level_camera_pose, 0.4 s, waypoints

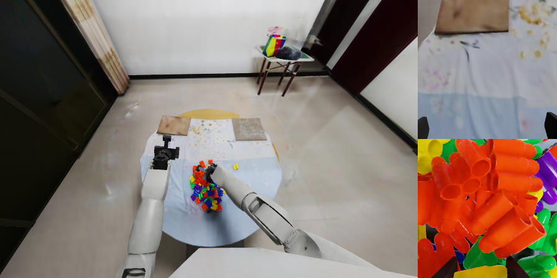R -21 998 374, -29 95 13, 42 1 91, 37. L -245 696 443, -11 62 78, 99 17 0, 89. Base. Camera 1044, 0 80 60, 100 0 0
R495749344471595513542501591037 L439674361489562578599517500089 B500500500

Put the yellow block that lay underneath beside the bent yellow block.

R493743345471595512542501591033 L439674361490562578599517500089
